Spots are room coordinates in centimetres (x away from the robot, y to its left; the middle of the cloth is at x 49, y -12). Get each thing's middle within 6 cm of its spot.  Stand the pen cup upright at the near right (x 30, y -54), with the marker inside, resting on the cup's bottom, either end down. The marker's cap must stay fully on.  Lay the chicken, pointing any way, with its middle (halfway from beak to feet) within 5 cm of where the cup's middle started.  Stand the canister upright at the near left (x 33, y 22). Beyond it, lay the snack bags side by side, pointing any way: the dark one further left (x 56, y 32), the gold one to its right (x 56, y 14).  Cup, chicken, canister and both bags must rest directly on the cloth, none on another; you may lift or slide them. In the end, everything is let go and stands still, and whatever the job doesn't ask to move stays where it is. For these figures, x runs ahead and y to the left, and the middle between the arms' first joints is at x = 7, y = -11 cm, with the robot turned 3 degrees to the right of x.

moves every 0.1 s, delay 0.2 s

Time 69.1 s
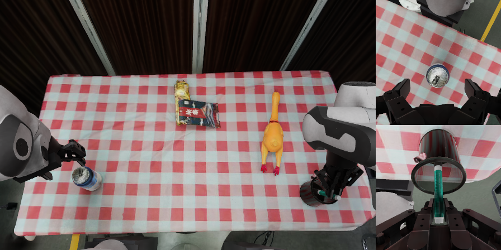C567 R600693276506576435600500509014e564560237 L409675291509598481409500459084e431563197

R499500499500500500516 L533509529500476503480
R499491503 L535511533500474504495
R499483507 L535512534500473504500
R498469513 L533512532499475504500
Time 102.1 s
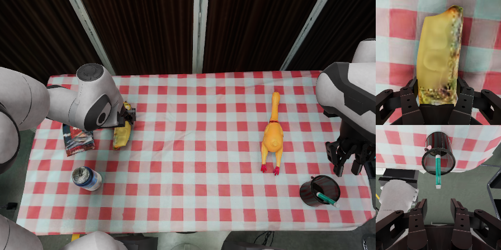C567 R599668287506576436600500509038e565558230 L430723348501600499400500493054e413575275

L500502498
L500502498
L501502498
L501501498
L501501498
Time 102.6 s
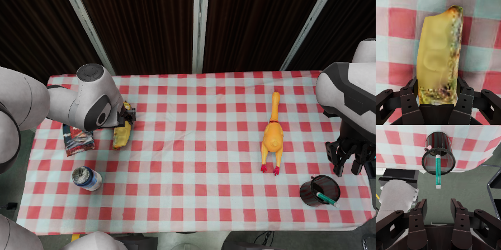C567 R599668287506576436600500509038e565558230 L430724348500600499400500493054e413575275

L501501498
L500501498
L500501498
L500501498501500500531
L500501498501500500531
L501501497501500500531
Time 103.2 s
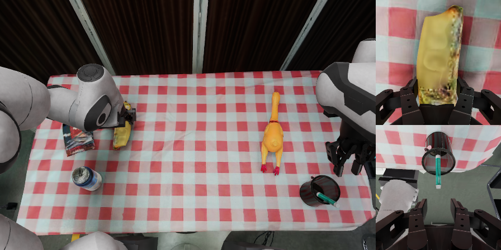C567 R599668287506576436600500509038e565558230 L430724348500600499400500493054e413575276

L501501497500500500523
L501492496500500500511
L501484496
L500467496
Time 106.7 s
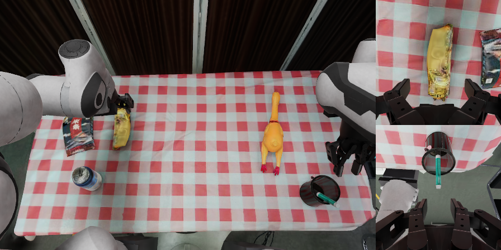C567 R599668287506576436600500509038e565558230 L430699348500600500400500492085e423563257

hold
hold
hold
hold
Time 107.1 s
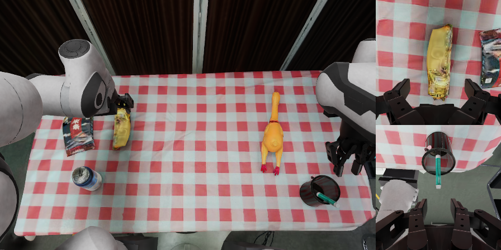C567 R599668287506576436600500509038e565558230 L430699348500600500400500492085e423563257

hold
hold
hold
hold
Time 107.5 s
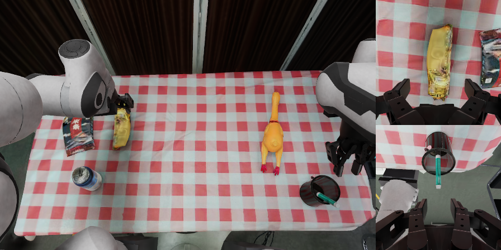C567 R599668287506576436600500509038e565558230 L430699348500600500400500493085e423563257

hold
hold
hold
hold
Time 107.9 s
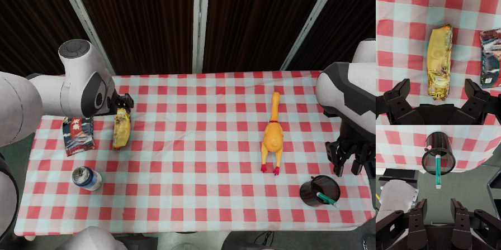C567 R599668287506576436600500509038e565558230 L430699348500600500400500493085e423563257

done
